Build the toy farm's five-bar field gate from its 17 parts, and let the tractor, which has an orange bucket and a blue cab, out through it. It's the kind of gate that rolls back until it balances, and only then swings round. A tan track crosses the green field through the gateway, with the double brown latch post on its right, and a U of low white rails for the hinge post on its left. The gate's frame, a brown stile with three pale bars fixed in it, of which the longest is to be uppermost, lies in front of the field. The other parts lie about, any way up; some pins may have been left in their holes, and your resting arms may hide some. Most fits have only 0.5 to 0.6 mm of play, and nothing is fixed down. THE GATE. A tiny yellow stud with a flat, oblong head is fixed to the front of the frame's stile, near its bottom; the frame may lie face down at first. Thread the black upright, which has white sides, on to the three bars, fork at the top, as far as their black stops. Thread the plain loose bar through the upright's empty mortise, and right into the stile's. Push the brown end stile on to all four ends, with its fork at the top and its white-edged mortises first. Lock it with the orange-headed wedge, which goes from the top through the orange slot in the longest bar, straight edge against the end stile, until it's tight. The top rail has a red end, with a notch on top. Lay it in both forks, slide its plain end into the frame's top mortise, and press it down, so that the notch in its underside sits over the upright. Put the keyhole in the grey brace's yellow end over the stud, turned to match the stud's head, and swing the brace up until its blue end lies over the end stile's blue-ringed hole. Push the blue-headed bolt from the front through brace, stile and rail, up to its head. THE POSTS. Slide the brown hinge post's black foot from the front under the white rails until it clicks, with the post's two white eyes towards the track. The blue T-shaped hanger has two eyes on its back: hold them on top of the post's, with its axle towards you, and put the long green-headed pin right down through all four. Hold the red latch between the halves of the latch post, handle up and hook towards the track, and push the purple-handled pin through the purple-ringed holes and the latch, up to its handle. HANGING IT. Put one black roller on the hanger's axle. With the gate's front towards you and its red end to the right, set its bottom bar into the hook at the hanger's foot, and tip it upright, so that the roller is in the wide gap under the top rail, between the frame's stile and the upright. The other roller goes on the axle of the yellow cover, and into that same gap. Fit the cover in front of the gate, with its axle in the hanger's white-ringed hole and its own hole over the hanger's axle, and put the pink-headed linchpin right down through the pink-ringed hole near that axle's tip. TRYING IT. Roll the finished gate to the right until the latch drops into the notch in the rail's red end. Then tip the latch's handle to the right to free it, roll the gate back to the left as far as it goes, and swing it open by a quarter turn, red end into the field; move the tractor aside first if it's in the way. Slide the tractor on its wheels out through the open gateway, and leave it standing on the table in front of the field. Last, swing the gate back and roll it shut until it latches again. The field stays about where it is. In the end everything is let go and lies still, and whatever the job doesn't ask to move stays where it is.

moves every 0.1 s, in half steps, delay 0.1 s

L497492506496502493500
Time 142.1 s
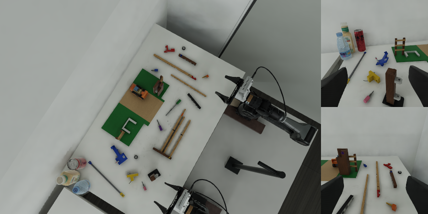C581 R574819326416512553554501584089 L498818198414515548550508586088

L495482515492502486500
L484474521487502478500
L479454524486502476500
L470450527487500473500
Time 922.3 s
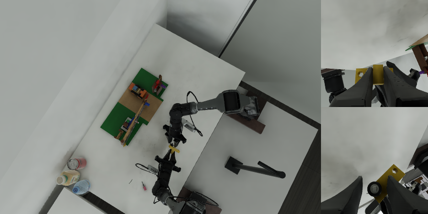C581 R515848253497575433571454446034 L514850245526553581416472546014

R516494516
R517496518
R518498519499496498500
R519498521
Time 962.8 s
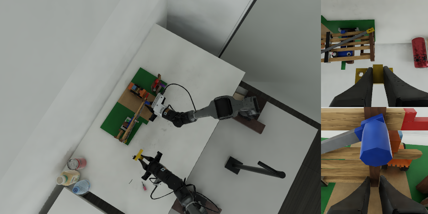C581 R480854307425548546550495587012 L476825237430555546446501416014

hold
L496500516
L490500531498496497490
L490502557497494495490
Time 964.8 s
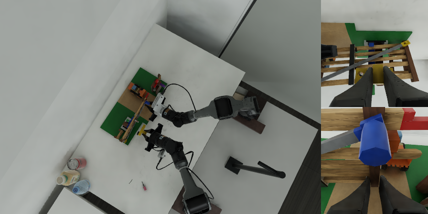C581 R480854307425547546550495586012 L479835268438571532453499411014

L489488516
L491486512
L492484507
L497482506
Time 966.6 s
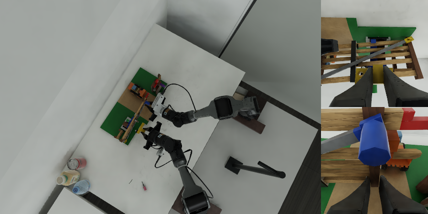C581 R480854307425547546550495586012 L477834270438571533453500412014

hold
L496508505
L492514510503498498490
L492514510
L492520510
L492520507
L491522508
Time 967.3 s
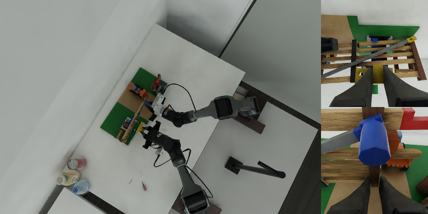C581 R480854307425547546550495586012 L476835271438570534453501412014

L490522506
L488520507
L490516506
L495512503
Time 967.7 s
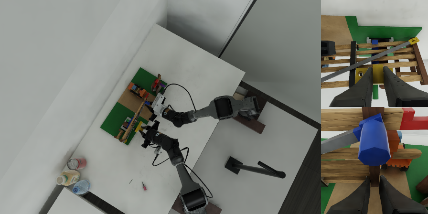C581 R480854307425547546550495586012 L475838272438570534453501412014

L499510503
L500508500
L500508500
L501508502
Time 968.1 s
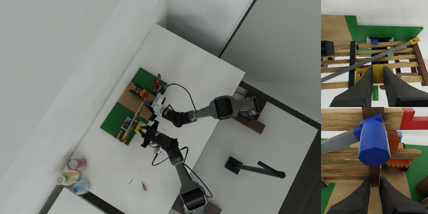C581 R480854307425547546550495586012 L474838272438570534453501412014

L501506502
L500504500
hold
hold
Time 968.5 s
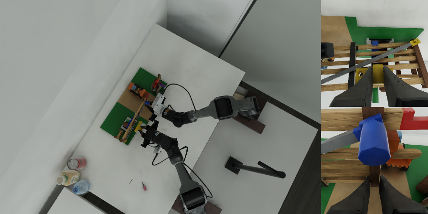C581 R480854307425547546550495586012 L474839272438571534454501411014

hold
L499502498
L496504498
L496504498
L497502499
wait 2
L497502499
L496502498
hold
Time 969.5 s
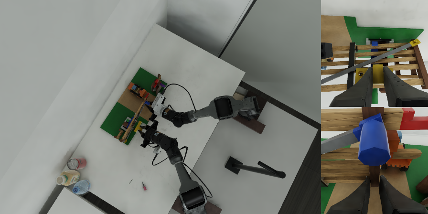C581 R480854307425547546550495586012 L473839272438571534454502411014

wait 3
L498500501
L497500502
L495500503
L493500504
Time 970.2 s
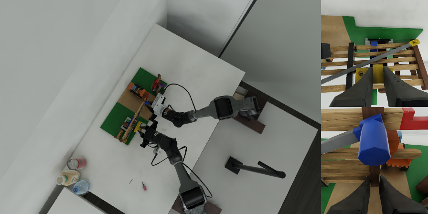C581 R480854307425547546550495586012 L473839272438571533454501411014

L496498505
L498498504
L498496504
L498496504
L498496504
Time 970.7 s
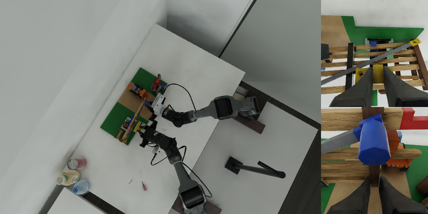C581 R480854307425547546550495586012 L472840272438571533453501412014

hold
hold
hold
hold
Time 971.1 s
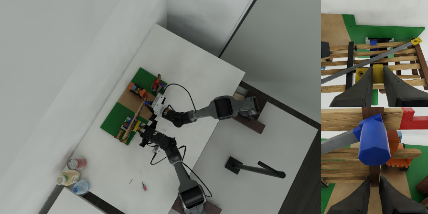C581 R480854307425547546550495586012 L472839273438571534453501412014

hold
L498498501
hold
hold
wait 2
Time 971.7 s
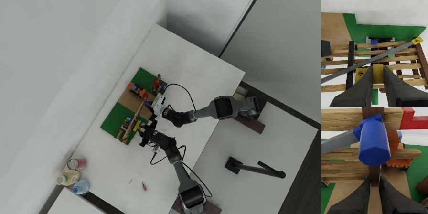C581 R480854307425547546550495586012 L472839273438571534453502412014

hold
L500500500
L498500501
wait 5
L498500501
L499498503
hold
hold
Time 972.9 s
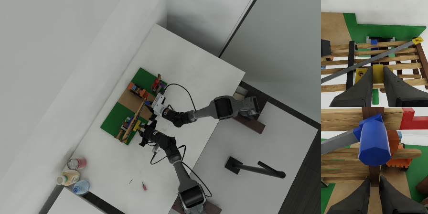C581 R480854307425547546550495586012 L472839274438571534453501412014

hold
hold
L498498504
L498498504
L498498504
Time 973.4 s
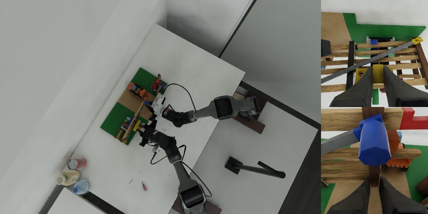C581 R480854307425547546550495586012 L472839274438571533454501411014

L498498504
L498498504
L498498504
L498498504
L498498504
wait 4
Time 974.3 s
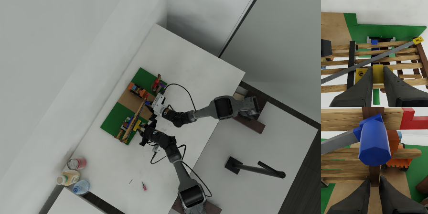C581 R480854307425547546550495586012 L472839274438571533454501411014

hold
L507500500
L507500500
L507500500
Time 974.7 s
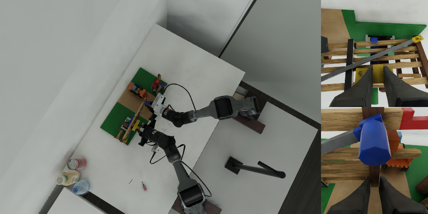C581 R480854307425547546550495586012 L471839274438571533455501411014

L504500502500502500509
L498500501
L495500503
L491500505
L490500506
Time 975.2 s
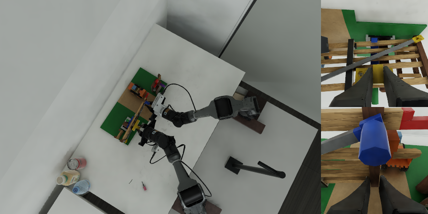C581 R480854307425547546550495586012 L471839274438571533454501411014

L488500507
L491500505
L495500503
L497500502
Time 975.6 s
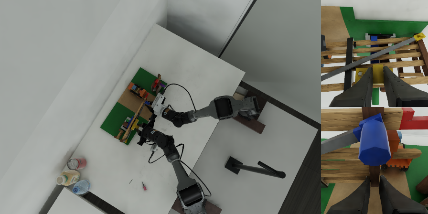C581 R480854307425547546550495586012 L469839275438571533453501412014

hold
hold
hold
hold
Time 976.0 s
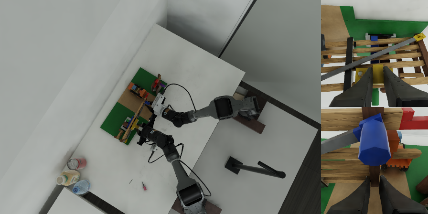C581 R480854307425547546550495586012 L469839275438571533454501411014

hold
L497500502
L495500503
L493500504
L493500504
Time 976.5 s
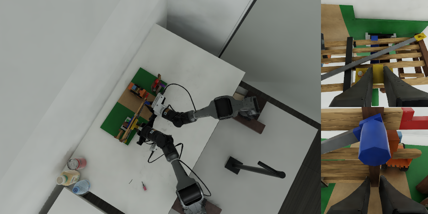C581 R480854307425547546550495586012 L469839275438571533454501411014

L496500505
hold
hold
hold
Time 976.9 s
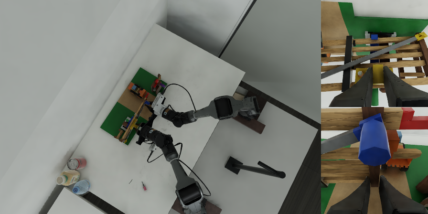C581 R480854307425547546550496586012 L468839276438571533454501411014

L501502502500500500514
L501502502500500500512
L502502499500500500506
hold
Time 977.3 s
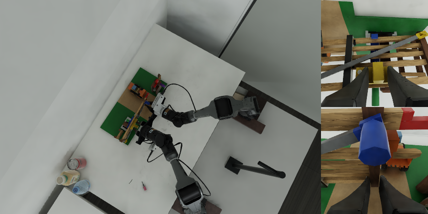C581 R480854307425547546550495586012 L468839276438571533454501411025

hold
hold
hold
hold
hold
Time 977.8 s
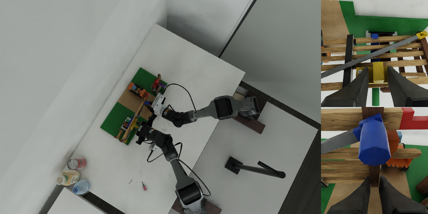C581 R480854307425547546550495586012 L468839276438571534454502411025

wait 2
L505494497
L511484496497502499500
L511474496
L511466491
L510462494
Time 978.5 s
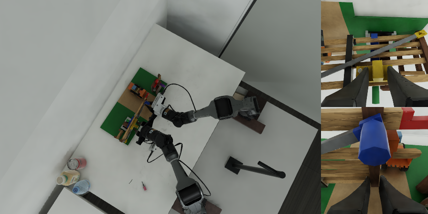C581 R480854307425547546550495586012 L468838275438571533453501412025

L510458497
L510456497
L512456497
L514456496
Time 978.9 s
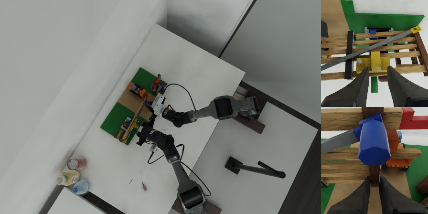C581 R480854307425547546550495586012 L469833274438572533453500412025

L514456496
L511466498
L507478500
L505486504
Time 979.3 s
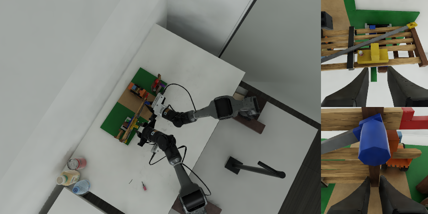C581 R480854307425547546550495586012 L471828273438572533454500411025

L505488504
L505488504
L505488504
L502490503
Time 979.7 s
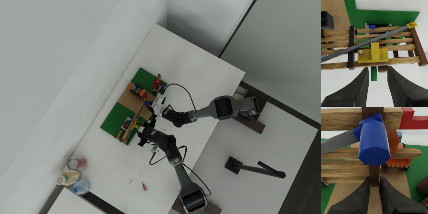C581 R480854307425547546550495586012 L471828273438572532454500411025

L501492502
hold
hold
hold
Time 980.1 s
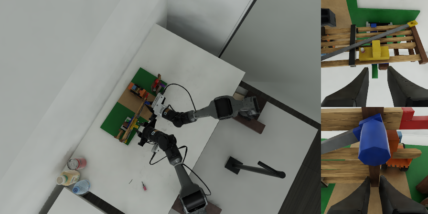C581 R480854307425547546550495586012 L471827274438571533454501411025

hold
R498504497497500499500
R499508494495498499500
R498512497493498500500
R498514497492500502500
R498512497492500502500
R499510498494500501500
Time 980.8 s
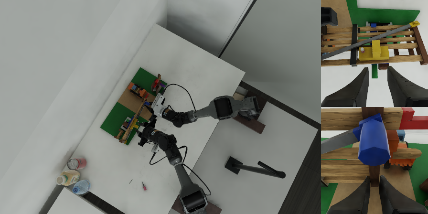C581 R480855306424548544549498587012 L471827274438571533454501411025

R502510499
R503508501
R504508502497502499519
R504508502497502499519
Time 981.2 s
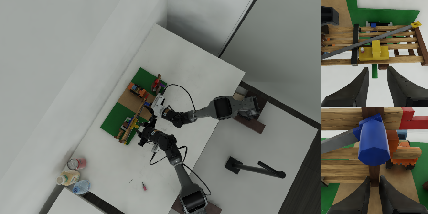C581 R479855306424548543549500587016 L471827274438571533454501411025

R504506502497500499510
R504506502
R504506502
R502506503
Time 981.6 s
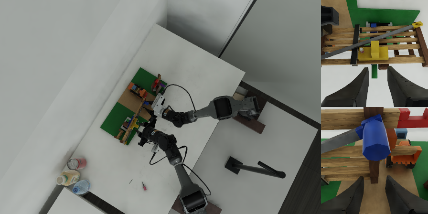C581 R480855305423548543549501587030 L471827274438571533454501411025

R502502503
hold
hold
hold
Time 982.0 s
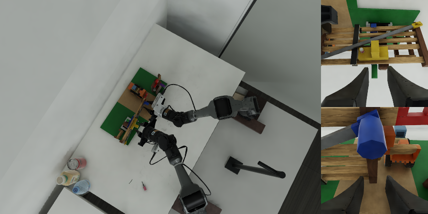C581 R480856306424549543549501587030 L471827274438571533454501411025

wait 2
R507486496503502501500 L493502483504492495509
R516474491 L484504465507482491509
R522464487 L475512443507472484505
R526460485 L468526422507462480500
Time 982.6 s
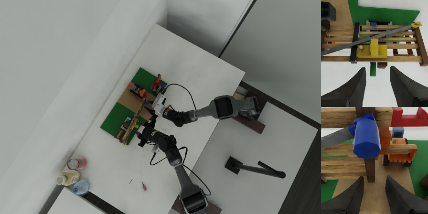C581 R481855306424549543550500587030 L471826272438572533457504410034

R525462483 L468536410506458475500
R524466486 L472540405507456473500
R517476490 L483532431505468481500
R510486494 L485532432505466481500
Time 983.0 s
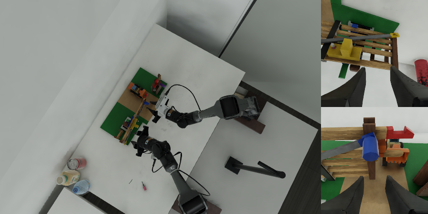C581 R485849304424549543550501587030 L466828260441577524477512403034

R505494497 L485534427507462477500
R503496498 L487540415510456473500
R502496496 L487542408510452473500
R501496497 L493544409510452473500
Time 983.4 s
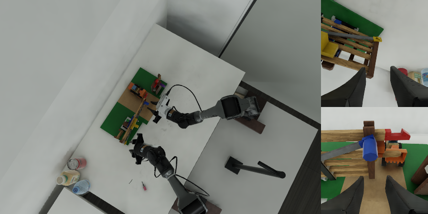C581 R486848304424548544550500587030 L463830249444581517498519402034

L498544413510452473500
L503544415512452472500
L507544417512452472500
L511544419513452471500
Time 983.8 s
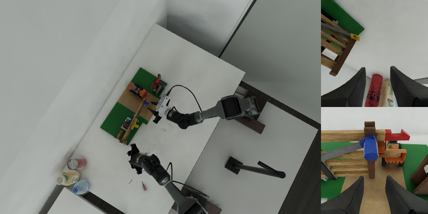C581 R486848303424548544550500586030 L461833236451586509525524406034

L514544422513452471500
L519544426513450471500
L523544429513450471500
L525544432514450473500
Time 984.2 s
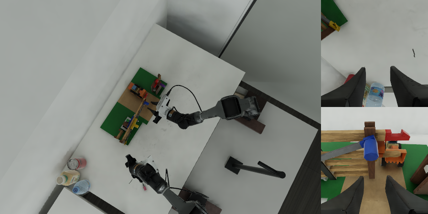C581 R486848303424548544550500586030 L462836225459591505549527417034

L529544434516450472500
L531544438516450472500
L533542441518450471500
L536542446518450471500
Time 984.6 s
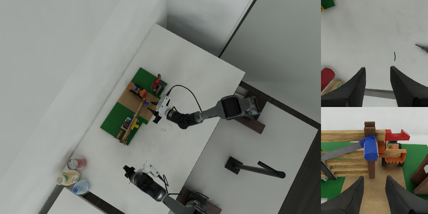C581 R486848303424548544550500586030 L464839215466594504571528435034

L538542450518450471500
L540542453518448471500
L542542457518448471500
L542540461519448470500
